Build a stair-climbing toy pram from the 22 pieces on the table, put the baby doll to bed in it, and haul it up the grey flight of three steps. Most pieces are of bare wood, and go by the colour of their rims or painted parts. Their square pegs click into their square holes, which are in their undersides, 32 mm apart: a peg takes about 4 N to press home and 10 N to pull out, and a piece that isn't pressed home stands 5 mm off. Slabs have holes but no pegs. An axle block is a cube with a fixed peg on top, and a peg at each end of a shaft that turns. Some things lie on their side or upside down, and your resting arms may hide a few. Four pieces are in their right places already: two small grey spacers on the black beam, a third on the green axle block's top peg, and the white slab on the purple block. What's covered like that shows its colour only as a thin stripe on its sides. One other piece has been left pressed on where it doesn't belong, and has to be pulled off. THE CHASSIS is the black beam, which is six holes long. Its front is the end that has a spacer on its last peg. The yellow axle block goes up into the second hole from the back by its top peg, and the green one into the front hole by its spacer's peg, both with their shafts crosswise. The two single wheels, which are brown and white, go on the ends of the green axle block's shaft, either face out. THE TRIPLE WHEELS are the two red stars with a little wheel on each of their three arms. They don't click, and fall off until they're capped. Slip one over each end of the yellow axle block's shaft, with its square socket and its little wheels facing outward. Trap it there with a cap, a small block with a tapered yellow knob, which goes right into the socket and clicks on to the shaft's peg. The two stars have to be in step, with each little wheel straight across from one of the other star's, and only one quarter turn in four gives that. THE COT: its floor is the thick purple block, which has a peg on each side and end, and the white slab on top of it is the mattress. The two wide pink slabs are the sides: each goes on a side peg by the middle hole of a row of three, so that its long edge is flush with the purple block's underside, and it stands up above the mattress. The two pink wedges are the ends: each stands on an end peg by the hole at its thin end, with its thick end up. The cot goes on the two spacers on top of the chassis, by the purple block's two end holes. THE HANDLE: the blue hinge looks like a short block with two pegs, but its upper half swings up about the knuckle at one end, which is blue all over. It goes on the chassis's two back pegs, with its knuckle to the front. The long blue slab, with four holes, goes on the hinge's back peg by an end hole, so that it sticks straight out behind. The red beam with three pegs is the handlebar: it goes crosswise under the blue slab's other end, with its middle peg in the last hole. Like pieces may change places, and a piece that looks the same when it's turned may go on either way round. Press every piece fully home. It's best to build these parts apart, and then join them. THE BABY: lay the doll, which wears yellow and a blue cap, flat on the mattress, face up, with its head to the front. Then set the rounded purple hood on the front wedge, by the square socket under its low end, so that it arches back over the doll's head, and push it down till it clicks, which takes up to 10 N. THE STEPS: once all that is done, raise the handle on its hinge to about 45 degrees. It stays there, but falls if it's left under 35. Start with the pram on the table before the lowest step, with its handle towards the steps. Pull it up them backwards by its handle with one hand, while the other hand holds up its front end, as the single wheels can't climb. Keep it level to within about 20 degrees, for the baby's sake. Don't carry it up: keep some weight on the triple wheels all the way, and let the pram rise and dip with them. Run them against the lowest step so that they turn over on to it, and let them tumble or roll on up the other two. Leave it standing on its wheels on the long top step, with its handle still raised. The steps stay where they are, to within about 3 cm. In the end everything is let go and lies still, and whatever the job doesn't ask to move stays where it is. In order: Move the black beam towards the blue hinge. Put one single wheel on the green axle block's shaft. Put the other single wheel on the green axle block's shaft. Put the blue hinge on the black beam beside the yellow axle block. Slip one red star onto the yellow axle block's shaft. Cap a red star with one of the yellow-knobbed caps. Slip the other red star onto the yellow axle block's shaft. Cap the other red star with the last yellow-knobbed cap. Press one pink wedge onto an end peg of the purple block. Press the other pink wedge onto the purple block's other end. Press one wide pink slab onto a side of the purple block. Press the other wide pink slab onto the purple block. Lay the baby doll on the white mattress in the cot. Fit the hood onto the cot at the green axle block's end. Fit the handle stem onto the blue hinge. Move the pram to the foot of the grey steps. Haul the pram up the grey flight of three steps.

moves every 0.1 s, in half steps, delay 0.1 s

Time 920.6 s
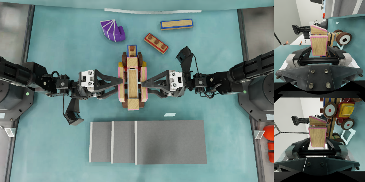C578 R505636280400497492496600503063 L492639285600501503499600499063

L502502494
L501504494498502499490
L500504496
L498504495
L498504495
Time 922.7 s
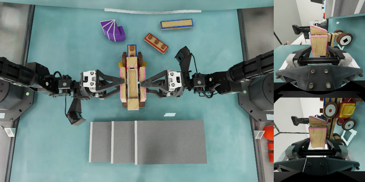C578 R504636281400497492497600503063 L493639285600500503500600499063

R489490495500500504490 L510494498499502497490
R488488493 L508492497498502495490
R489490495 L508490497
R489488495 L506492496
R491490496 L506492496
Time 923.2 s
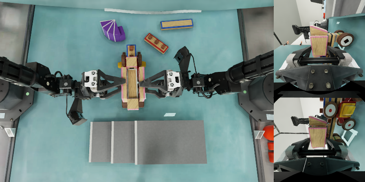C578 R504636281400497492497600502063 L494639285600500503500600500063

R492490494 L506492496
R493492495 L503498497499500497490
R495494496 L501500494498502499490
R496498498501498503490 L499502493
R498500499502498501490 L499504493
R498500499 L496506494
R500502500 L496506494497502501490
L496504494
L496504494
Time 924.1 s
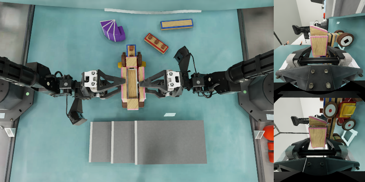C578 R504636281400497491497600502063 L494639285600500503500600500063

L497504497
L498504495
L497504492
L496504494
L496504494
L496502494
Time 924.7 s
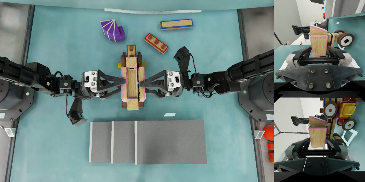C578 R504636280400497491496600503063 L494639285600500502500600500063

L496504494
L496502494
L496504494
L496506494
L496504494
L497502497
L497504497
L496504494
L496502494
R496500500497502497490 L496502494
R494500499494502493490 L497502492
R490494498495500496490 L500498496
R489490495 L503496497496500498490
R490486493495498502490 L505492498
R488482493496498505490 L509486499496500494490
R491482492496498505490 L509488499496500494490
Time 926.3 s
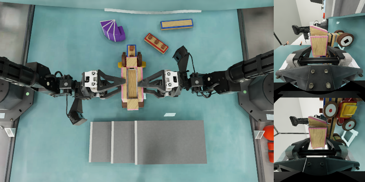C578 R502636281400499491499600502063 L494639285600500503500600500063

R491482492496498505490 L509488499496500494490
R491482492496498505490 L508488497498500495490
R491484492 L508486497496500494490
R493488495 L505492498497500497490
R497490497495500502490 L502496494
R499494497 L501498494496502498490
R501498498496500500490 L499502493
R503498499 L498502495498502499490
R503500499496500498490 L496504494
L496506494
L496504494
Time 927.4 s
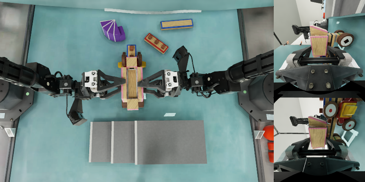C578 R502636281400499491499600502063 L494639285600500503500600500063

L496504494
L496504494
L496504494
L496502494
L497504497
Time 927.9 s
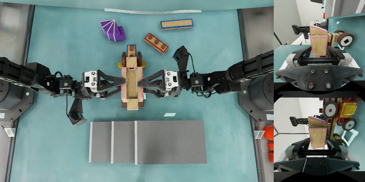C578 R502636281400499491499600502063 L494639285600500503500600500063

L496504494
L496504494
L496504494
L496504494
L496504494
L496504494
L497504497
L497504497
L496504494
L496506494
L496504494
R501500498500500500514 L496502494497504501514
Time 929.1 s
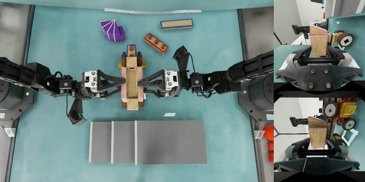C578 R502636281400499492499600501063 L494639285600500503500600500063

L496502494497502501505
L496504494
L496502494
L496504494
L496502494
L495504496
L495504496
L496502494
L495502496
L496502494
L495504496
L496502494
L496504494
L496502494
L496504494
L496502494
L496502494
L496502494
L496504494
R523500503 L472504495
R548500505 L447504493
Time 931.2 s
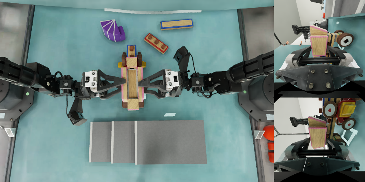C578 R503636280400499492499600500065 L494639285600500503500600500066

R549480519514504493500 L446510494487502516500
R535456535527508488500 L456514492474502530500
R520434550539512480488 L469518496464500543476
R513426556544514473488 L477522497462498549476
R506432568551514467493 L471520501465494552486
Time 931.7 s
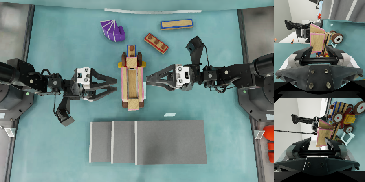C578 R509628285400508496507598518058 L486642284598519501482597483050

R495436578555516463500 L465518507467490553500
R471466594563512453500 L454508511467484551500
R453492606567508446500 L444506513469482552500
R446514612565498439500 L435506516471476553500
R447524610560492434500 L428510521471472557500
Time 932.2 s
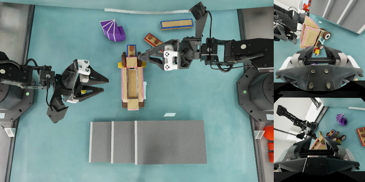C578 R504620302409539513538570560054 L475645284583556501450575456042

R462522605555488437500 L426522521468462565500
R476514572530486454500 L455516514481472544500
R478512567522480453500 L456520516487472547500
R481510570523470445500 L447522517482466558500
R489510578527458436500 L435526516475456570500
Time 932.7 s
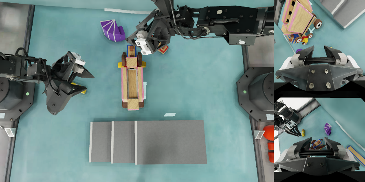C578 R497626321433571520544517588054 L459649287549587503440536428042

R499504574520448437500 L434520511477452569500
R508500569514440441500 L436512508481454566500
R499518565507434449500 L445510503487464555500
R490540563500432454500 L455510503491470546500
R479572559493442466500 L473524502495482528500
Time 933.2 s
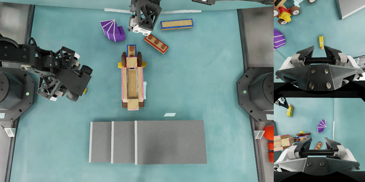C578 R497632333462592507500492600054 L446650288509600500457503410042

R473588554490450476500 L490534502497492512500
R474586541491464485500 L499526502
R479572530491476490500 L497518501
R484552517494490498500 L493514501
R487536510 L494512499
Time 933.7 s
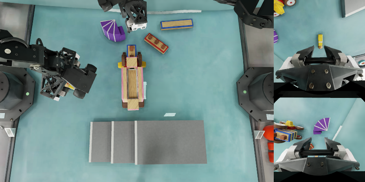C578 R493654342480598492464500593054 L445653288502600498462499407042

R491508507 L494508499
R494494504 L494506499
R498488504 L496506500
R498488504 L496506500
R499486502 L496506500
R499488502 L494506499
R499488502 L496506500
R498484504 L495506502
R499486502 L496506500
R499488502 L496506500
R499488502 L496506500
R499488502 L496506500
R499488502 L496506500
R499488502 L494506499
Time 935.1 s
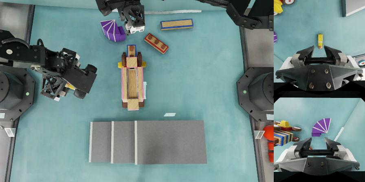C578 R492657342478597492464500593054 L444654288501600498462499407042

R500488504 L497502501
R498488504
R500488504
R498490504
R498490504
R497492501
R497490501
R499492502
R498490504
R497492501
R499492502
R499492502
R499492502
R497492501
R499492502
R497492501
R498492504
R499492502
R499490502
R493496497 L501514498500502500500
R483502493 L501526494
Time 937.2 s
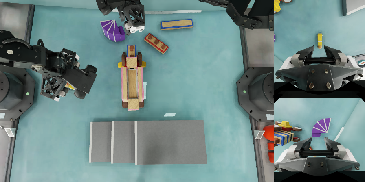C578 R492656342478597491464501593054 L444655288500600498463498407042

R479506489501498503500 L499536493502504501500
R478516484 L497538492501506503500
R480526481 L495536491
R485530485 L494534493
R486534487 L493534495
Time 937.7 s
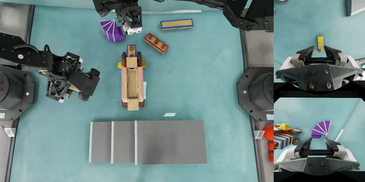C578 R489658341477597492464500593054 L445662288500600498462498408042

R487532490 L493534495
R491524492 L493522495
R493514491 L493512495
R494508493 L493506495
R493506491 L493504495
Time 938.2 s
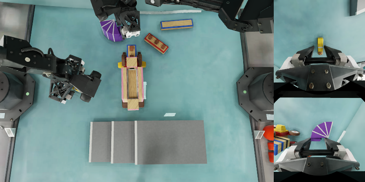C578 R488662341477597492464500593054 L445665288500600498462498408042

R493506491 L493504495
R493506491 L493502495
R495504491 L493504495
R497506492 L491504496
R497506492 L491504496
R496506490 L493504495
R495504491 L493502495
R496506490 L493502495
R497504492 L493502495
R498504495 L493502495
R496504494 L493504495
R498504495 L497502497
